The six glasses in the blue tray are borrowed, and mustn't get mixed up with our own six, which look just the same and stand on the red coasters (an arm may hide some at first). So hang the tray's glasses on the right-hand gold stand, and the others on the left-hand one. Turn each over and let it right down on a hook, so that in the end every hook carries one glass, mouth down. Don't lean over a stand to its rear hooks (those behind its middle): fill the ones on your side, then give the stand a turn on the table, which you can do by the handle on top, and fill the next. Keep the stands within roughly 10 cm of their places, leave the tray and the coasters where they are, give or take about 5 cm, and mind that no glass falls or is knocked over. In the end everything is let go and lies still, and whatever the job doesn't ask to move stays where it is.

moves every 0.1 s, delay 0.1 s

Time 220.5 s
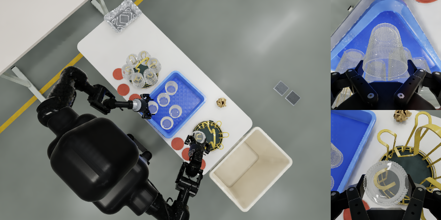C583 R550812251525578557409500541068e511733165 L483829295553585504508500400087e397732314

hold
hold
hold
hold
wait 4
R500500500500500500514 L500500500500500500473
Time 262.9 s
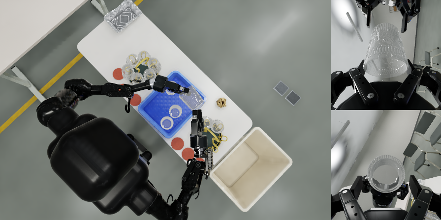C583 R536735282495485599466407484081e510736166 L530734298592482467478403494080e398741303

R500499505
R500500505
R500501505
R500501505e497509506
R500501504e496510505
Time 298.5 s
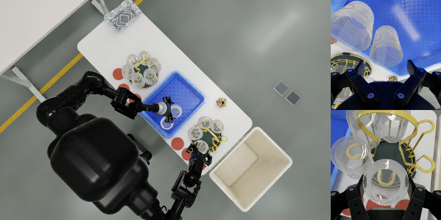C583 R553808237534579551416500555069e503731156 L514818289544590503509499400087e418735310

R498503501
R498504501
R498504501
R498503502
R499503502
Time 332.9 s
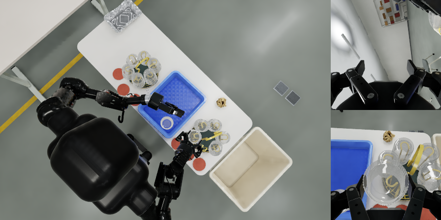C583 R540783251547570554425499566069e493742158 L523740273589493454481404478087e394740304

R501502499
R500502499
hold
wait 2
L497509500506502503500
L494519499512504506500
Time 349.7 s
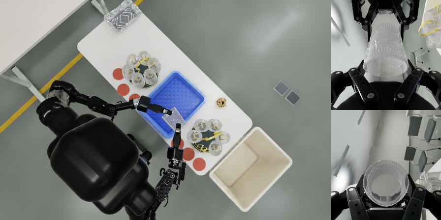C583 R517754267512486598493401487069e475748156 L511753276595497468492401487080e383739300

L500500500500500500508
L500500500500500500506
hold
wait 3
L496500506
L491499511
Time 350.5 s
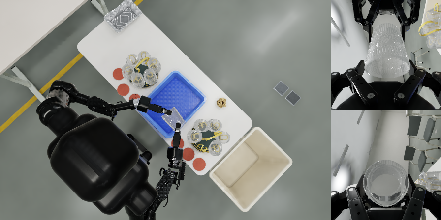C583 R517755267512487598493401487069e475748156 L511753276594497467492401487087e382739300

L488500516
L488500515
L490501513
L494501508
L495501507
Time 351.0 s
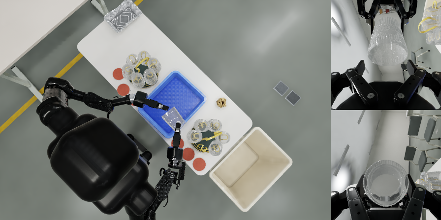C583 R517754267512486598493401487069e475748156 L506752282594496467491401487087e378735302

L494501507
L494501508
L495501508
L495501507
L494501507e492498496
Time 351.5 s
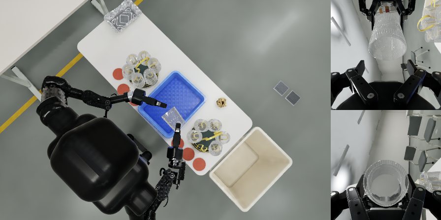C583 R517754267512486598493401487069e475748156 L504752285594496467491401487087e376733303

L496501506e493499495
L497502502
hold
hold
hold
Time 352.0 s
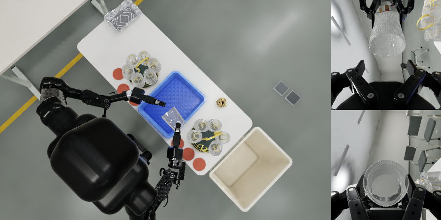C583 R517754267512486598493401487069e475747156 L503752286594496467492401487087e375733302

R501504498497500498490e502497498
R504516492489499492490e505490492
R508530483478498483490e509479485
R515541472468497476490e513469481
R524544461462496470490e516461480
R534540452459495466490e519456482
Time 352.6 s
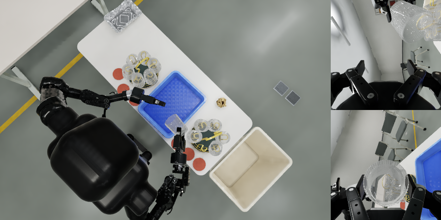C583 R522769258510521597465409523069e479738150 L502752287594497467492401487087e375733302

R543530449459494464490e521453486
R548515452462493464490e523454491
R548501460467492466490e522457496
R543491471473492470490e520464500
R533487483481493476490e516473502
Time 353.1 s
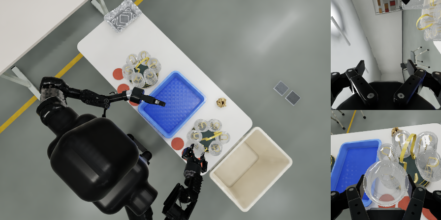C583 R545779234530567568422477558069e489717145 L502752287594497467492401487087e375733302

R519489493489495486490e510484502
R507495498496498495490e505493501
R502498500
hold
hold
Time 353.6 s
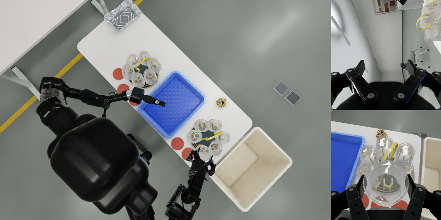C583 R552776231539570560417499555069e493710146 L502752287594497467492401487087e375733302

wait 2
R501504500
R501510500
R500514499
R500512500
R500512500
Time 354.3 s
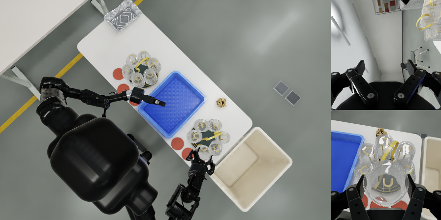C583 R552780231539569560416499555069e494711146 L502752287594497467492401487087e375733302

R501512500
R502513502
R504513505
R503508504
R503507504
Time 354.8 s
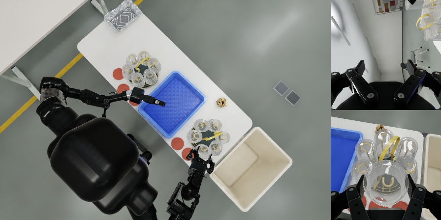C583 R553786232539570560416500555069e497714148 L502752287594497467492401487087e375733302

R504511505
R503508504
R503507505
R503511505
R502509503
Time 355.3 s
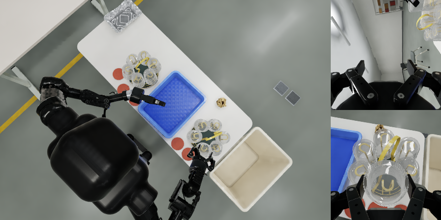C583 R554790235539569560416500555069e499718149 L502752287594497467492401487087e375733302

R501509502
R500513501
R499510501
R500510501
R500512501
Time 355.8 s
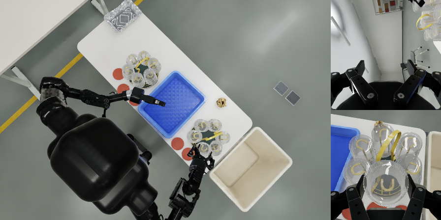C583 R555795235539570560416500555069e499723151 L502752287594497467492401487087e375733302

R499510500
R499509501
R500511501
R499511501
R499509502
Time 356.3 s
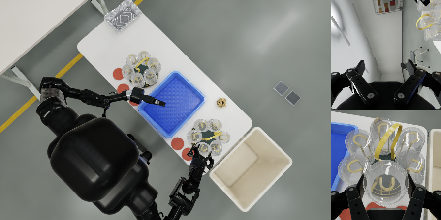C583 R555800235539570560416500555069e499726152 L502752287594497467492401487087e375733302

R499509502
R499509501
R499507501
R499507501
R499507501
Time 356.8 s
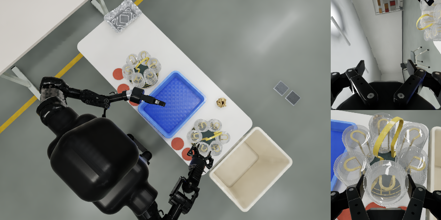C583 R556804235540570560416500555069e498729153 L502752287594497467492401487087e375733302

R499506501
R499505501
R499505501
R499505501
R498504501
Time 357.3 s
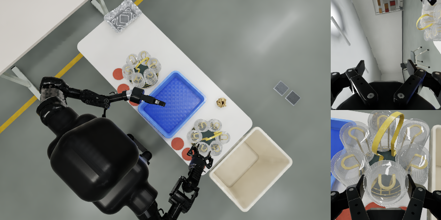C583 R556806235540570560417500555069e498731153 L502752287594497467492401487087e375733302

R498504501
R499504501
R499504501
R499503501
R498503501
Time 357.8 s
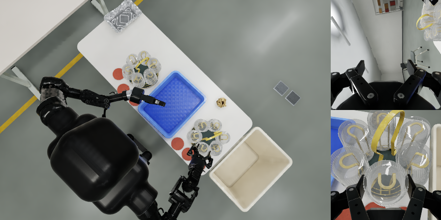C583 R556808235540570560417500555069e498732154 L502752287594497467492401487087e375733302

R499503501
R499504501
R499504501
R498503501
R498503501
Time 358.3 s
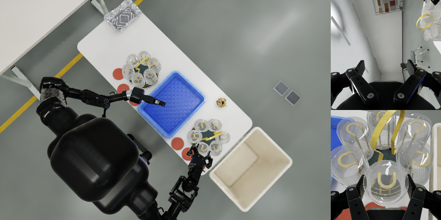C583 R556809235540570560417500555069e498733154 L502752287594497467492401487087e375733302

R498504501
R499504501
R499502501
R499501501
R499501501
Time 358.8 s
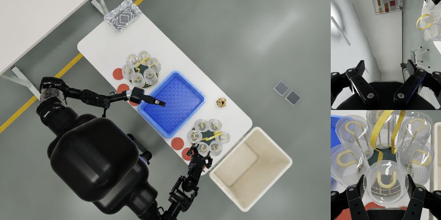C583 R556810235539570560417500555069e498734155 L502752287594497467492401487087e375733302

R498501501
R498501501
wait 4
R500500501500499500514
R500500500500499500509
R501500500499500500506
hold
hold
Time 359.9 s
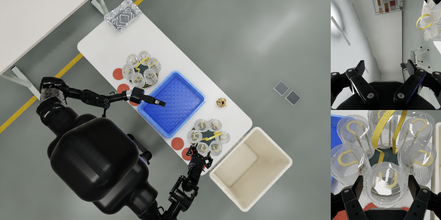C583 R555810236539570560416500555078e498733154 L502752287594497467492401487087e375733302

hold
R496494494
R492487488
R491480482501500500500
R489476480502500500500
R494468480507500501500
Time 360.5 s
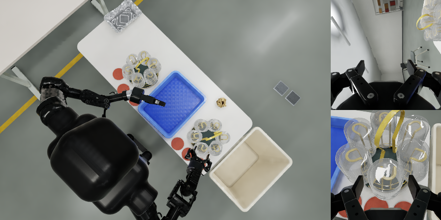C583 R552804231539569561416499554078e496726150 L502752287594497467492401487087e375733302

R500461482511499501500
R507460480509500500500
R508463478506500501500
R508468479501500500500
R508472480
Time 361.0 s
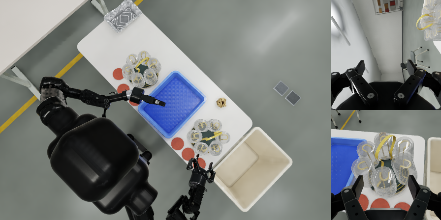C583 R554784222537559572416489553078e491710145 L502752287594497467492401487087e375733302

R505476484494500500500
R506479485490501499500
R504481489489500499500
R503483490489500499500
R502490494494501499500e491504497
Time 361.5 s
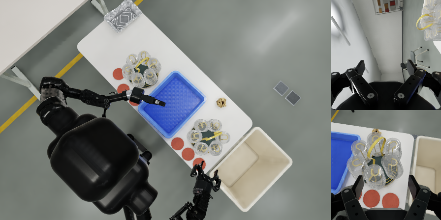C583 R556771214538569561416498554078e487701144 L502752287594497467492401487087e375733302

R501497498e494508497
hold
hold
hold
hold
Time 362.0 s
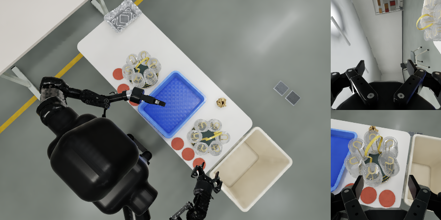C583 R557771214539570560416500555078e485702143 L502752287594497467492401487087e375733302

hold
hold
hold
hold
hold
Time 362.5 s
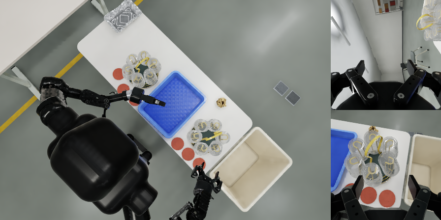C583 R557771214539570560416500555078e485702143 L502752287594497467492401487087e375733302

hold
hold
hold
hold
hold
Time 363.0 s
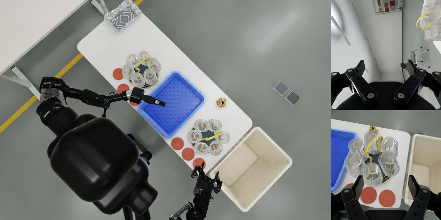C583 R557771214539570560416500555078e485702143 L502752287594497467492401487087e375733302

done
